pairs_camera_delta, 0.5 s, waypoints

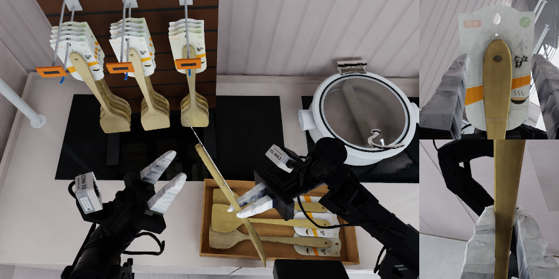R 56 129 592, -90 36 -26, -42 -53 74, 17. L -54 42 473, 65 -72 -25, 35 57 -74, 49. Camera 1042, 0 -42 -91

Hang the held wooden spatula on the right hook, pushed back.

R: position x=+0 y=+0 z=+0 rotation rx=+0.1 ry=-0.1 rz=+0.0 grip=-17 | L: position x=+21 y=-7 z=+5 rotation rx=+0.0 ry=-0.6 rz=-1.2 grip=+1
